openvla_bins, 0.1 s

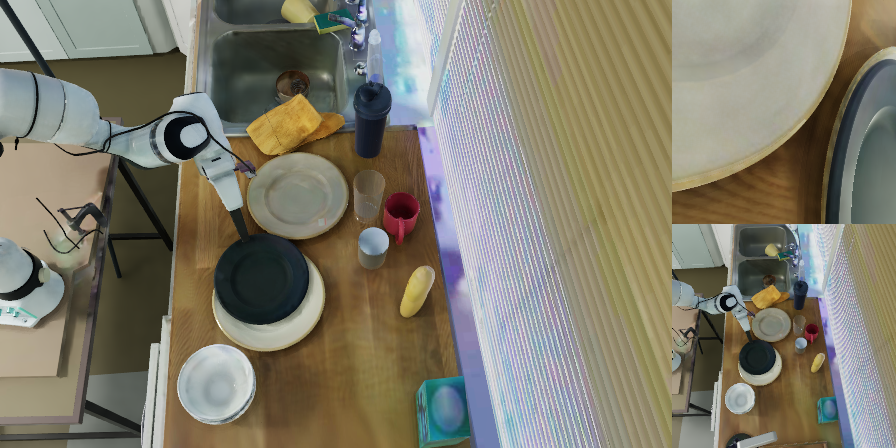R -220 20 1288, 30 90 32, 29 23 -93, 39. Camera 1207, 0 -47 -88

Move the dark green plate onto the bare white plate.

129 130 129 128 128 128 126
